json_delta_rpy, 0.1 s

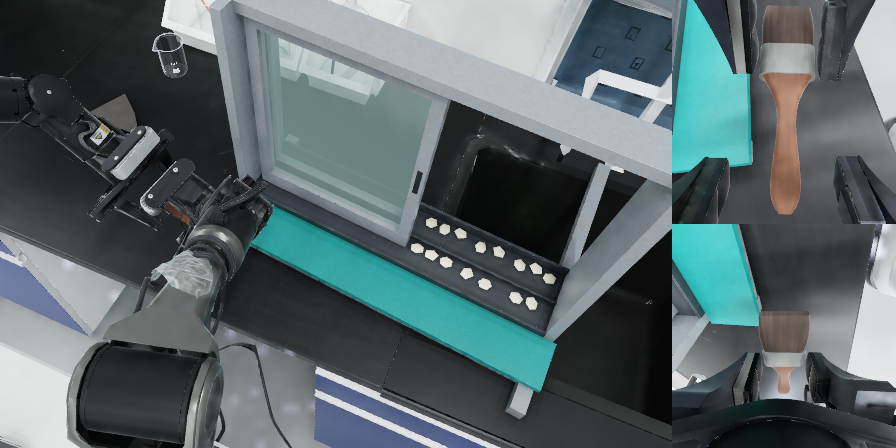R 295 -123 122, 24 46 -86, -97 19 -17, 35. L 312 -49 122, 0 -70 -71, -97 18 -18, 50. Camera -34 -440 817, 51 18 -84, 39 -92 4

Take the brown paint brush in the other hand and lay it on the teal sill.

{"right": {"grip": 0.00}, "left": {"position": {"x": -0.3, "y": 0.5, "z": -1.4}, "rotation": {"roll": 0.0, "pitch": -0.2, "yaw": -0.3}, "grip": 0.10}}
